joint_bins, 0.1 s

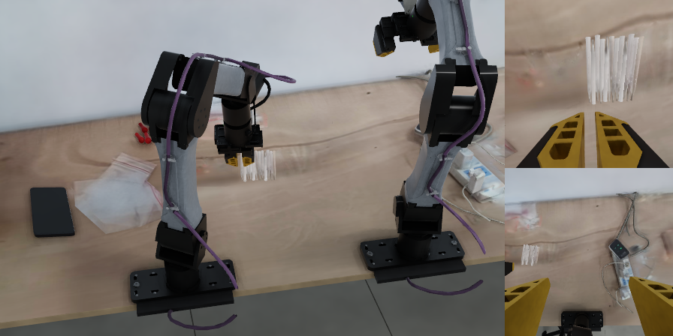R joints -12 77 99 -84 -6 -10, 273 -271 307, 47 0 -88, 0 -100 0, 93. L joints -30 94 60 -47 -1 -21, 275 75 57, 16 -7 -99, -15 -99 4, 8. Camera -795 229 972, 75 -13 -65, -17 -99 0

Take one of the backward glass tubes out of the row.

128 128 128 128 128 128 255 128 128 128 128 128 128 19
